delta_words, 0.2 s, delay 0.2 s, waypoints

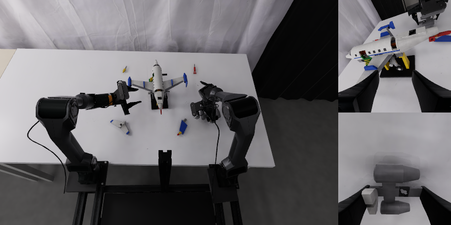R 238 887 500, 26 96 6, -14 -2 99, 83. L -140 781 533, 80 41 43, 26 40 -88, 56. Camera 918, 2 87 49, 100 -2 0

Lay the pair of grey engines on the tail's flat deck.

R left 27 up 86 away 61 tipaway 15 ccw 8 tipleft 6 close 40 L right 73 up 84 away 44 tipnear 2 ccw 3 tipright 12 close 19
